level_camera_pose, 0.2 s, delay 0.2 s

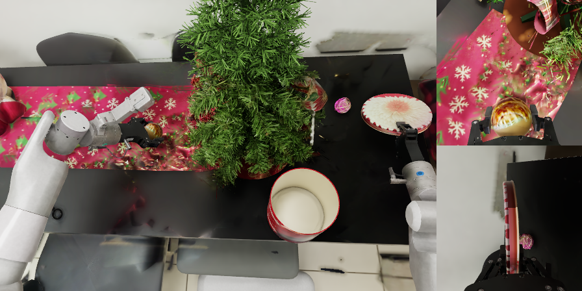R 379 714 341, 13 38 91, 7 92 -39, 15. L -266 738 380, 44 81 40, 55 11 -83, 53. Camera 856, -10 91 41, 99 11 0
R595678335513538591507592461015 L433684345544581540555511417053

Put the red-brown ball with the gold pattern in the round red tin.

R603691306514520597510597479000 L448671320544586526521518404043
